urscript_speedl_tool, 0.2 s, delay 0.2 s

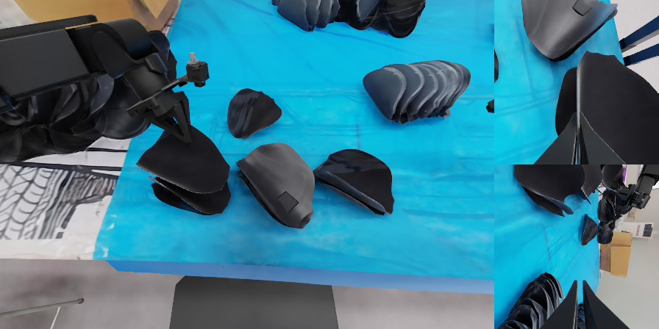R 423 270 272, -88 45 17, -43 -89 13, 6. L -114 330 253, 43 80 -41, -25 -34 -91, 2. Base. Camera 451, 0 86 50, 100 0 0

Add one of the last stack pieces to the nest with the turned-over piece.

speedl(in_tool([0.000, 0.000, 0.000, 0.00, 0.00, 0.00]), a=5) # right
rq_move(239) # right
speedl(in_tool([-0.029, -0.006, 0.033, -0.04, -0.06, -0.02]), a=5) # left
rq_move(255) # left
set_base([0.000, 0.000, 0.00])
